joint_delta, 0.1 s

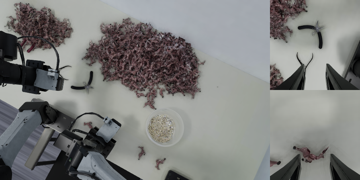R joints 91 122 87 -58 13 98, 32 71 19, 23 -5 -97, -13 -99 3, 48. L joints 29 52 46 -79 21 100, 139 316 135, 24 -28 -93, -94 -32 -14, 36. Camera 152 6 753, 13 6 -99, 45 -89 0

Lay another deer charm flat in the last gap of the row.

R458448496470490385501 L500500500500500500501
